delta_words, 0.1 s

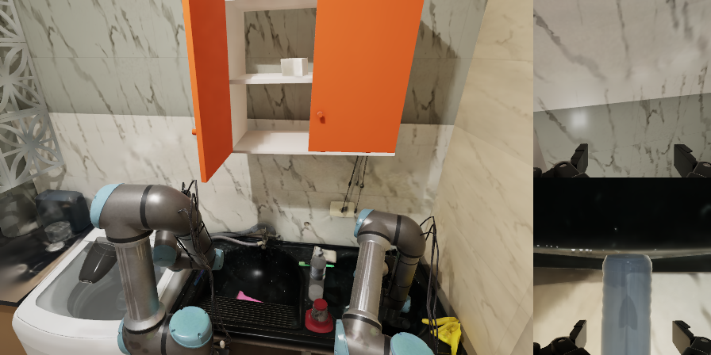R 665 914 1100, 84 7 54, -54 0 84, 88. L -378 489 1019, -11 -48 87, -99 5 -11, 88. Camera 996, 0 41 91, 100 0 0

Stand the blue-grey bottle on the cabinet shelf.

R right 18 down 7 away 13 tipaway 1 cw 1 tipright 2 L right 0
